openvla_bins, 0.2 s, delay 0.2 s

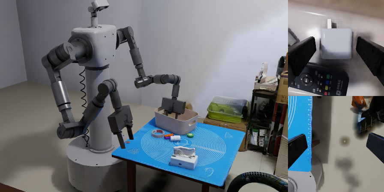R -88 238 1528, 23 94 23, -37 31 -87, 94. L 188 194 2084, -14 98 13, -84 -19 52, 63. Camera 931, 0 -94 -34

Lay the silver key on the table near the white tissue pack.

128 128 128 128 128 128 255 129 94 116 128 128 128 169
